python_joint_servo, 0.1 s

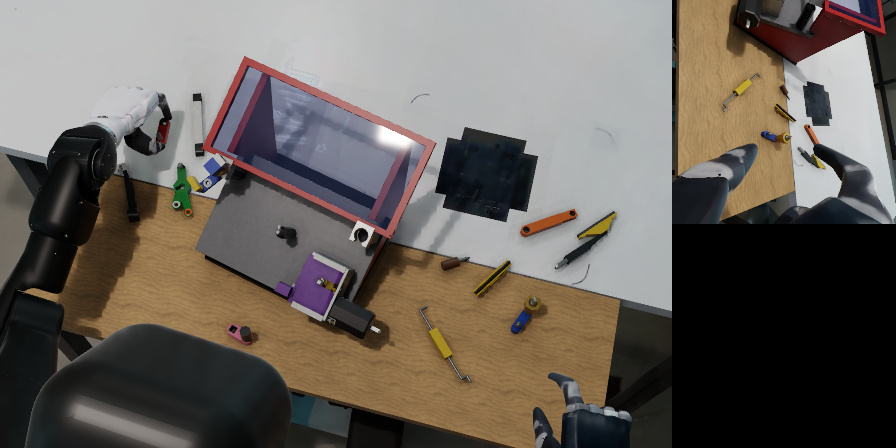R joints -19 -93 66 -49 11 25 -62, 322 -296 219, 63 49 -60, 71 -5 70, 42, tips 1 85 169, 1 145 182, -12 97 120, -32 101 120, -51 103 119. L joints -43 32 -5 26 55 11 -41, 594 334 57, 11 -23 -97, 98 19 7, 41, tips -14 104 157, -14 166 162, 5 116 106, 20 117 104, 41 119 105. Camera -16 -147 1315, 39 13 -91, 31 -95 0
right.servo_j([-0.339, -1.629, 1.150, -0.853, 0.183, 0.439, -1.074])
right.gripper.move(0.042)
right.move_thumb(0.001, 0.085, 0.169)
right.move_index(0.001, 0.145, 0.182)
right.move_middle(-0.012, 0.097, 0.120)
right.move_ring(-0.032, 0.101, 0.120)
right.move_little(-0.051, 0.103, 0.119)
left.servo_j([-0.749, 0.552, -0.080, 0.460, 0.961, 0.188, -0.719])
left.gripper.move(0.041)
left.move_thumb(-0.014, 0.104, 0.157)
left.move_index(-0.014, 0.166, 0.162)
left.move_middle(0.005, 0.116, 0.106)
left.move_ring(0.020, 0.117, 0.104)
left.move_little(0.041, 0.119, 0.105)

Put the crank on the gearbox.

right.gripper.move(0.040)
right.move_thumb(0.001, 0.084, 0.170)
left.servo_j([-0.604, 0.552, -0.021, 0.273, 0.908, 0.187, -0.702])
left.gripper.move(0.000)
left.move_thumb(-0.014, 0.103, 0.157)
